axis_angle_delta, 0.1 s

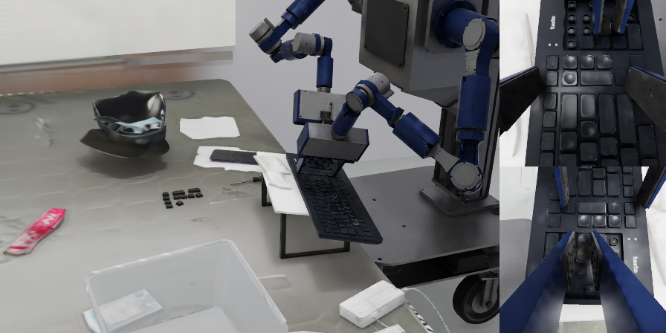R 302 84 160, 24 49 -84, 97 -19 17, 14. L 340 143 157, 1 -60 -80, -96 21 -17, 86. Camera 1057 1640 914, -31 -86 -41, -94 34 0

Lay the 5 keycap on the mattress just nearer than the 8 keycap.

right position: -0.3 -0.2 1.2; rotation: 0.82 0.31 -0.49 0.1; gripper: 1.2
left position: -0.2 0.2 -0.2; rotation: 0.05 0.78 -0.62 2.0; gripper: 8.6
